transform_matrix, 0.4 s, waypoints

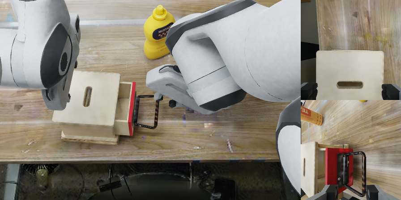R 405 -43 133, 7 64 -77, -8 -76 -64, 35. L 427 183 201, -1 -1 -100, 100 -10 -1, 78. Camera 9 6 892, 46 -1 -89, -2 -100 0
right matrix: 0.995 -0.079 0.068 0.405 -0.104 -0.763 0.639 -0.043 0.002 -0.642 -0.767 0.133; gripper: 0.035
left matrix: 0.098 0.995 -0.006 0.427 0.995 -0.098 -0.007 0.183 -0.007 -0.005 -1.000 0.201; gripper: 0.078

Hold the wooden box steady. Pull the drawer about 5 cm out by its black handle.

done
